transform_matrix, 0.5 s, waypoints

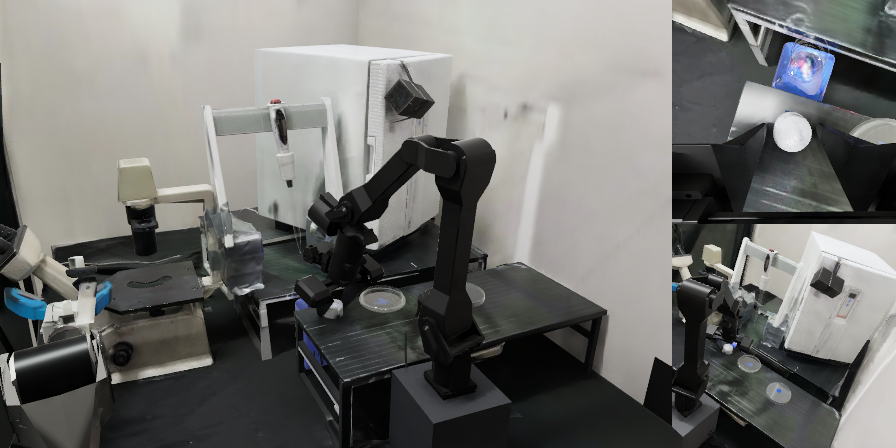R 280 98 15, 28 11 -95, 36 -93 -1, 59. Camera -648 445 576, 87 -33 -36, -35 -94 0
matrix: 0.890 0.359 0.281 0.280 0.341 -0.933 0.113 0.098 0.303 -0.005 -0.953 0.015; gripper: 0.059

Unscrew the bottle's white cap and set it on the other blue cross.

matrix: 0.930 0.145 0.337 0.268 0.135 -0.989 0.052 0.076 0.341 -0.003 -0.940 0.093; gripper: 0.086
